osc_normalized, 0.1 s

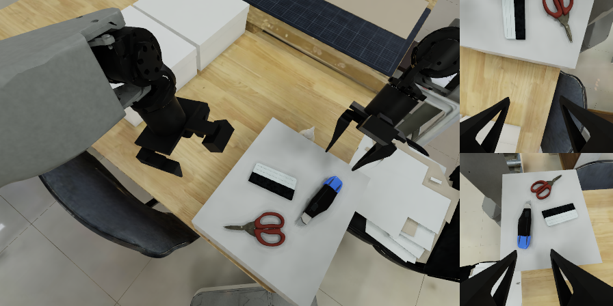R 448 -98 172, -42 41 -81, 72 69 -2, 57. L 471 200 169, -15 -26 -95, -87 48 0, 88. Camera 277 169 578, 42 -10 -90, -8 -99 8

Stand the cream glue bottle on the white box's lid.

[0.165, -0.036, -0.016, 0.013, 0.002, 0.033, -0.71, 0.000, 0.000, 0.000, 0.000, 0.000, 0.000, -0.96]
